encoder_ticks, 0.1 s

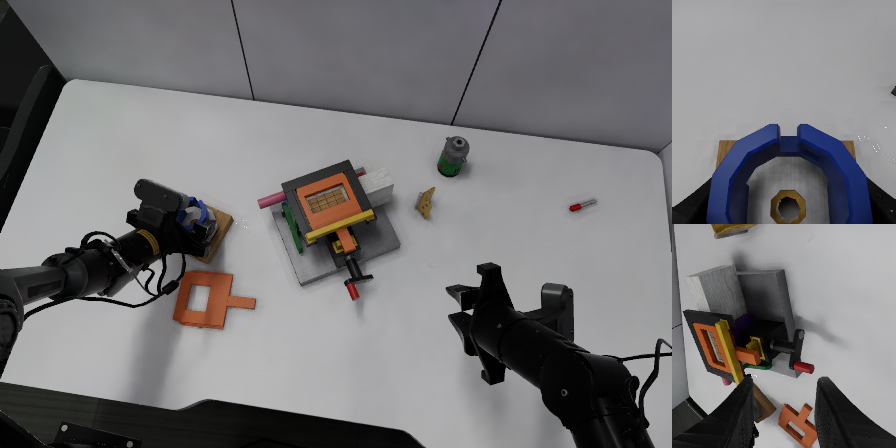R joints 16 70 -46 24 38 67, 284 -178 216, 48 39 -79, -77 -24 -59, 31. L joints -3 107 -39 28 -22 -17, 403 256 55, 68 -19 -71, -27 -96 0, 62. Camera 101 -46 870, 38 6 -92, 16 -99 0
2231,2842,1523,2326,2486,2815,31,2016,3267,1606,2366,1798,1860,62

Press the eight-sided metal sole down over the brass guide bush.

2231,2842,1523,2326,2486,2815,31,2017,3273,1609,2357,1787,1872,20
